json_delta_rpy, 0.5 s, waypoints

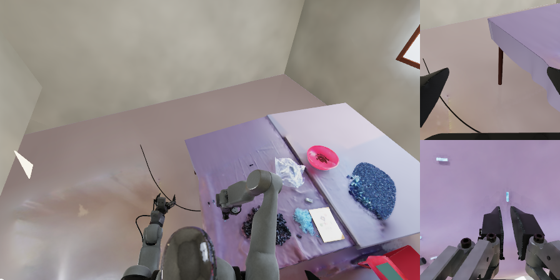R 417 -147 39, 0 0 -100, -100 -2 0, 13. L 539 230 172, 95 -11 -29, -12 -99 -2, 98. Camera -84 -57 1348, 68 0 -73, -3 -100 -2

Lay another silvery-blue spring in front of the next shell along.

{"right": {"position": {"x": -5.5, "y": -4.3, "z": -29.1}, "rotation": {"roll": 0.0, "pitch": 0.0, "yaw": 2.5}}}
